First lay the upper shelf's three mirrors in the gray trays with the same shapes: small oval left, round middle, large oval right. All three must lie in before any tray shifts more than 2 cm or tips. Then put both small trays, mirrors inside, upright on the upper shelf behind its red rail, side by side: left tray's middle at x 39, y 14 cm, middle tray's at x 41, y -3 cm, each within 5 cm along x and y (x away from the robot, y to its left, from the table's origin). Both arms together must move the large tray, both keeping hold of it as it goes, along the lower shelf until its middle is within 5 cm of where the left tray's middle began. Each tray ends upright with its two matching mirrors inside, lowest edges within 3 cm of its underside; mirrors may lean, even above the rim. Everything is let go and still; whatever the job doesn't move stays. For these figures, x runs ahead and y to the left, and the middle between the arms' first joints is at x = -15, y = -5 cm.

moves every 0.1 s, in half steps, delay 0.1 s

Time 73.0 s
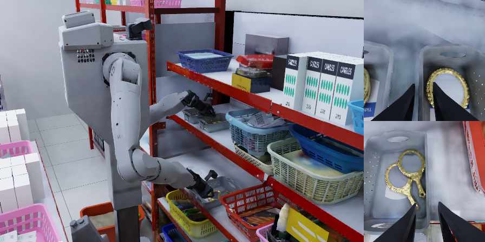C520 R538739628557571542547514413032e452646529 L548667731572565526547483413026e412682709

L477440500508500488500
L466430501512496483500
L475456499508496488500e478502496
L488492498e487502489
L499510497
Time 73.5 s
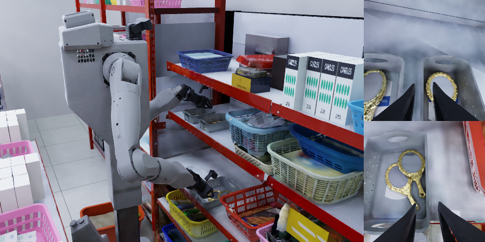C520 R538739628557571542547514413032e452646529 L543654730577556531547485413026e410682712

L499506497
L498504499
hold
hold
hold
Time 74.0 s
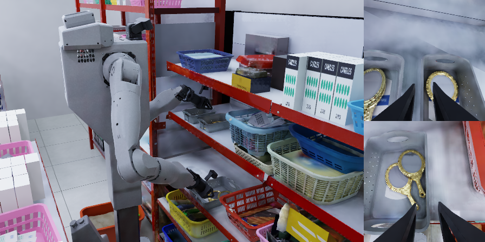C520 R538739628557571542547514413032e452646529 L543655730577556531547484413026e409682712

hold
L488500498500506500500
L476500496501510503500
L450500493503516503505e449500558
L431498492505522504505
L443500499505518504500
L437502497507520505500e436484596
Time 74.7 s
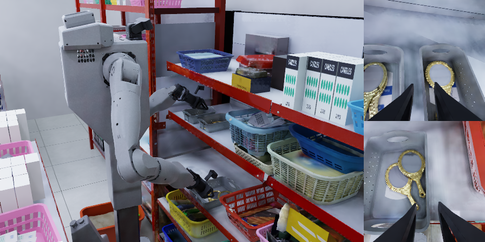C520 R538739628557571542547514413032e452646529 L535655728579557522537484408030e401682721

L431500492506524506500
L419500488506528506500
L443500499505518504500e443468594
L439508493506520506500e440462591
L432510488505524510500
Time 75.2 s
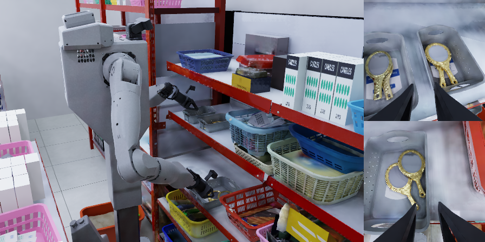C520 R538739628557571542547514413032e452646529 L520655725579560509519489403030e385675745

L432512488507522511500
L433524487505522515500e447440596
L434532487507524517500e456430605
L441532487507522517500e466430602
L441542492508522520500e473430592
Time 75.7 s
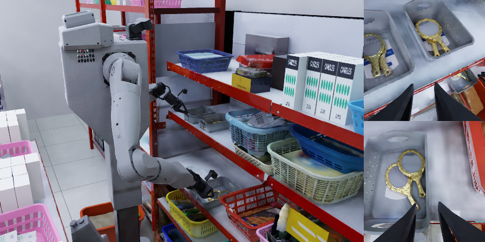C520 R538739628557571542547514413032e452646529 L505661721572569497502493400030e375664763

L443550486507522522500e480434580
L458542492507516517500
L473546492506514513500
L480558484504514512500e509460548
L479562488504514512500e515456554
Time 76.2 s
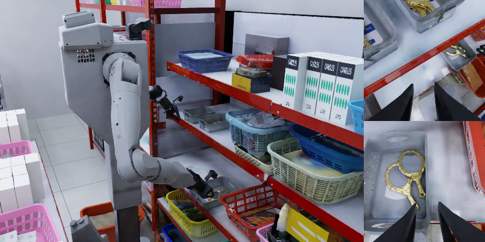C520 R538739628557571542547514413032e452646529 L495674715560579488487495401030e371653776

L491556501505510510500
L504556506507506505500
L501570485502510507500e525486524
L498544487499506504500e528474533
L503542499501506504500
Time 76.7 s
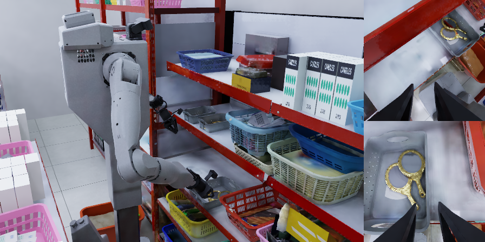C520 R538739628557571542547514413032e452646529 L491689711552584483479494402030e374649782

L513548511506506502500
L505570493504508506500
L496548486501506504500e531492515
L499544485501506504500e535488521
L510546495503508503500
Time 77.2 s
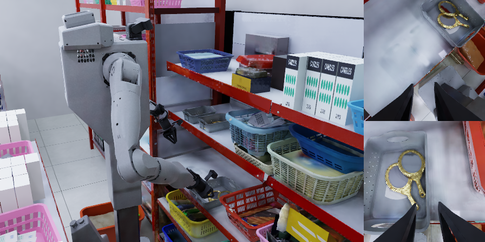C520 R538739628557571542547514413032e452646529 L488703706546587480472492404030e379648785

L518560504505508504500
L510544501
L504544482499504504500e529504502
L506554477499504504500e536506500
L514560484501504503500
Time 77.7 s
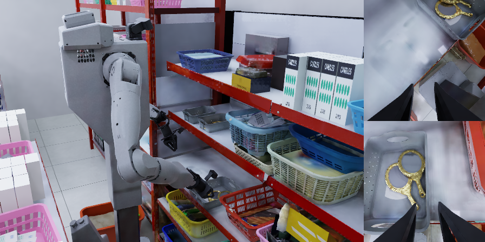C520 R538739628557571542547514413032e452646529 L488718705540589479467492406030e385649785

L541550491501494496500
L548548479499488496500
L534532476497490497500
L543520475496484494500e533528473
L557518478497476490500e532534463
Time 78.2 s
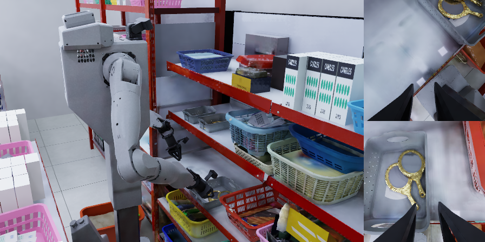C520 R538739628557571542547514413032e452646529 L497727702544588482474493404030e392655779

L552518485500478494500
L564508474498476489500
L564512470496472488500
L551520476496476492500
L551518471496478492500
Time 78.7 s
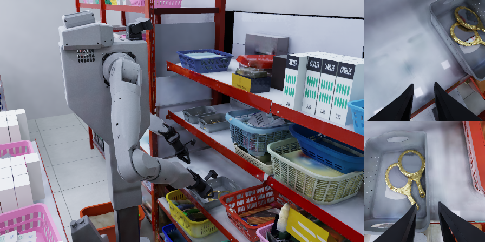C520 R538739628557571542547514413032e452646529 L512731699555583492495494400030e397664769

L561514473497472490500
L554514479496476492500e511544421
L556514469495476490500e511544410
L556518467495472490500
L545522469498476495500
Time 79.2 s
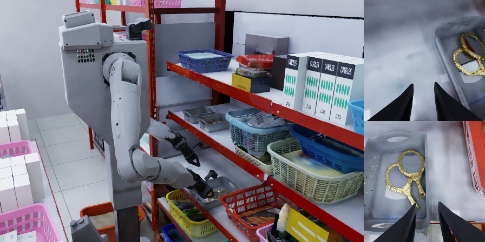C520 R538739628557571542547514413032e452646529 L526734696562578503516491402030e402673752

L552514468496478492500e520532409
L559508477498476489500e517528404
L554516481497474490500
L525514473497486497500
L521508478499490497500
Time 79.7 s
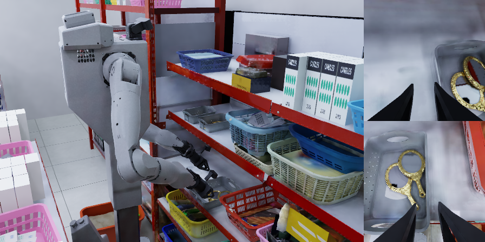C520 R538739628557571542547514413032e452646529 L539739689566574514535487407030e407680732

L526504492499488496500e504510442
L526508499499488496500e503510433
L518506485497490497500
L509508474496494499500
L512504485
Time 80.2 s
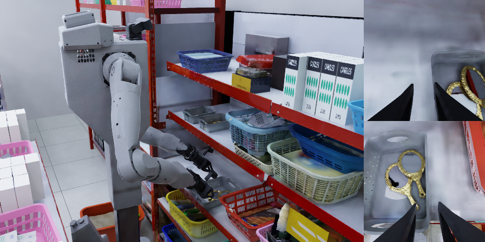C520 R538739628557571542547514413032e452646529 L543740689567572519542485410030e409681722

L515502495501494498500e499504455
L515502499501492498500e498504446
L514502490499492497500
L505506474
L502504488
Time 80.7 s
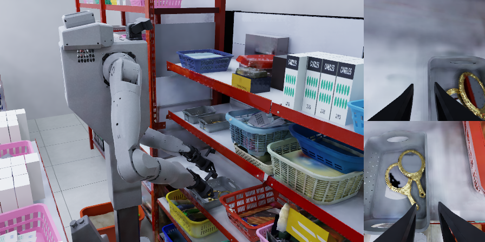C520 R538739628557571542547514413032e452646529 L547741687567571522546484413030e410682714

Le495500483
L502498505e495500485
hold
L498500493
hold
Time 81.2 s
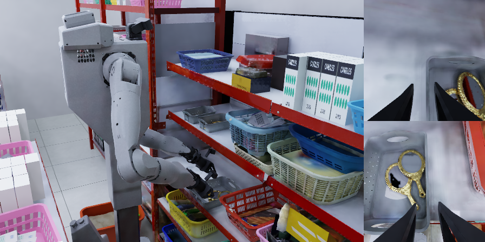C520 R538739628557571542547514413032e452646529 L547741688567570523546484413030e409682712

hold
hold
hold
R501508503 L504506499499500504500
R505518504 L510514497496502505500
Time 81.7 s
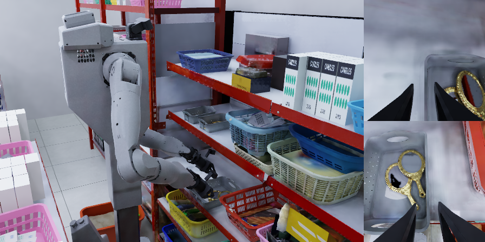C520 R538739627557571542547514413032e452647530 L547741687566571522546484413030e410682711

R514534507 L520530499495504509500
R517540517503500499500 L524538498493506513500e533496473
R515526516 L522524504497502509500e525496473
R512522513 L520516499495500507500
R509524510 L515520488495504507500
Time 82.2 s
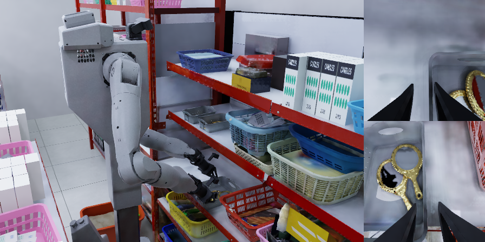C520 R540747628556571542547514413032e452651534 L550748688561577518546485412030e415682707

R511522510 L513522494495502507500
R507518511 L511516504498500506500
R503514510 L510512501496502505500
R504508506 L508506501
R505502504501498498468 L506500502500500500469
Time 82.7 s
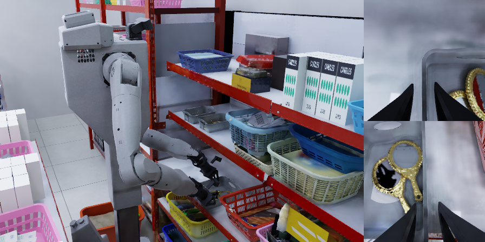C520 R541752629557571542547514413032e452654536 L552753686557581514544484412030e419681706

R503498503501498498468 L504498501500498500469
R503498503501500498482 L502500501500500500483
L502500501500500500495
L501500503500500500495
L501500503500500500495
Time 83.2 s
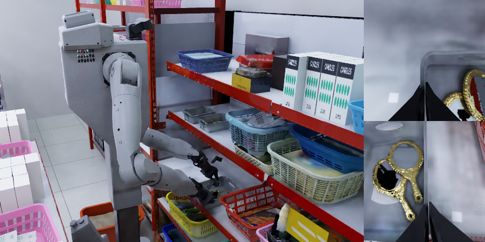C520 R541752630557570543548515413005e452654537 L552753686557581514545483412005e419681706

R502488501 L501488503
R502476501 L499476502
R501480498 L500480500
R503488497 L501488496
R501496496
hold
R501498496 L496502499
R501498496
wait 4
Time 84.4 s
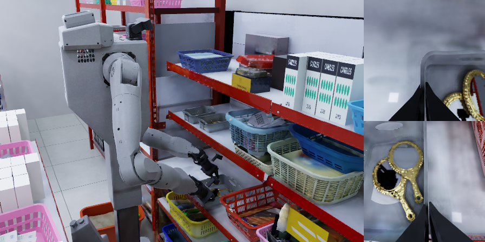C520 R541749631557570543548515413005e452654536 L553750687557581514545483412005e418681707

R497500509 L496500511
R491500520 L491500520
R478502543 L478500543
R468502561 L468504561
R459504573 L459506574
R461502575499500504496 L458506576e450506527
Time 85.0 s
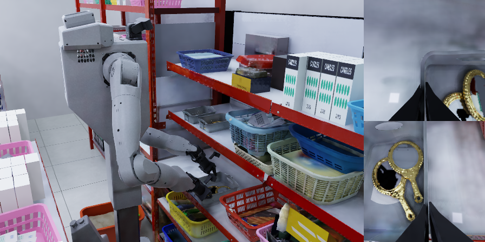C520 R536748640558570543547514413005e450657540 L548749696557581513545483412005e413682712

R468500567 L466502566e456504516
R470500568e476534543 L466500566
R466500571501500503496e473536546 L466500566
R466500566 L466500566
R463502568499500504496 L465502568
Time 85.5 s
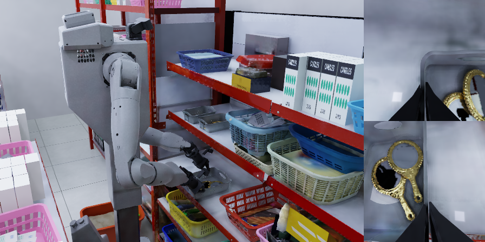C520 R529748653557571542548514413005e446664548 L540749709557581514545483412005e404682718

R464500572 L464502570
R467498569499500504496 L466502566e462496525
R467498569 L465500568e462496525
R466500571 L464500570
R470498568501500503496e474528555 L466500566
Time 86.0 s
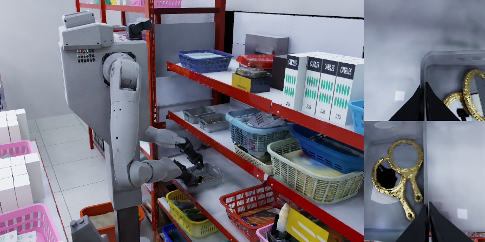C520 R519749670555572542547514413005e442670559 L531750726557581513545483412005e394681726

R469498570499500504496e473528558 L465502568
R465500575 L464500570
R466500566 L466502564
R468504565499500504496 L466504566
R465506568 L466508566
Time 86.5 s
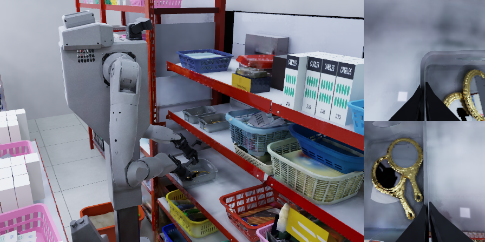C520 R512749683554573541547514413005e437675569 L524750739557581513545483412005e388679734

R472510560 L471510558e474492518
R481510546 L477510547e481494510
R488510528 L486510527
R495508513e491506520 L493510513
R501502509500500500528e491504514 L499504508503500499528
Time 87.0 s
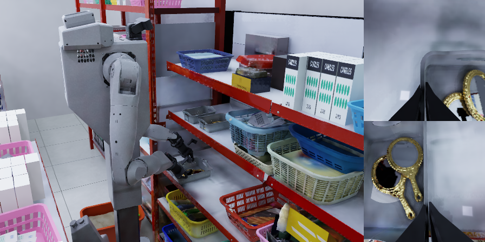C520 R506752694553574541547515413005e435678577 L518753750556582514545483412005e383677738

R502500505499500502528 L500500506503500499528
R498500506499500502523 L501500504502500501522
R495500509501500503505
R495500509
R495498509
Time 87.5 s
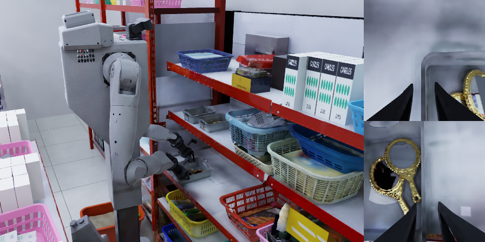C520 R508752693553574540547513413032e434678578 L518752750557581515545484412032e383677738

R495498507
R497484501 L496488501
R499468497 L491474501
R500452494 L482462498502500494500
R498448487 L472458496503498492500
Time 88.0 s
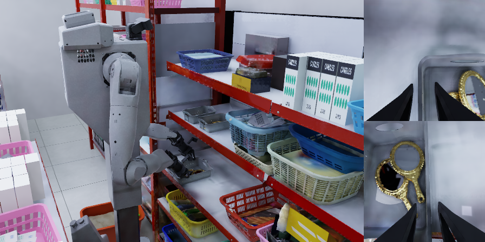C520 R507747695552575541547515413032e434678578 L519748750558580514544484412032e381677738

R496454482497500501500 L454466492506496489500
R493454483497500503500 L452466487510494484500
R493458489499500504500e472496496 L453470488510494484500
R494462492499500504500e468498501 L458476487507496487500
R492482493 L474488495505498493500
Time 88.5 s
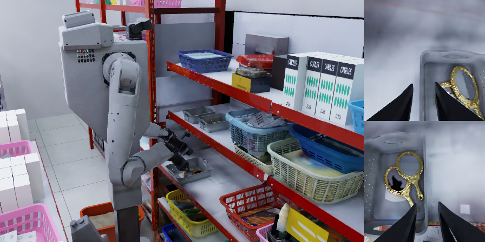C520 R509734690552576539546513412032e431677575 L509739747567571521545483412032e369674737

R488494504 L487496502
R493502502 L499498504
L501498504
L501498504
L501498504
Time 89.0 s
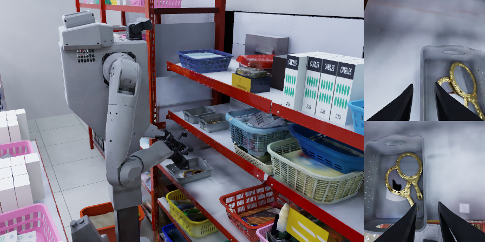C520 R507733691551576539546514412032e429677575 L508738746567571522545484412032e365673737

hold
hold
hold
hold
hold
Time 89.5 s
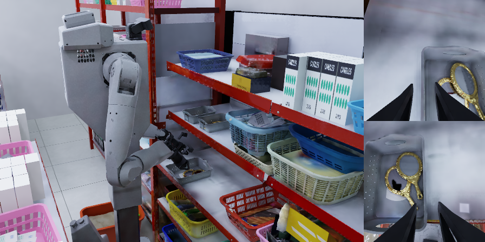C520 R507734691551576539546514412032e429677575 L508738747567570522545484412032e365673737

hold
hold
hold
hold
hold
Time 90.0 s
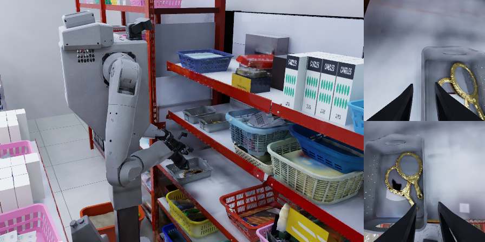C520 R507734691551576539546514412032e429677575 L508738747567570522545484412032e365673737

done
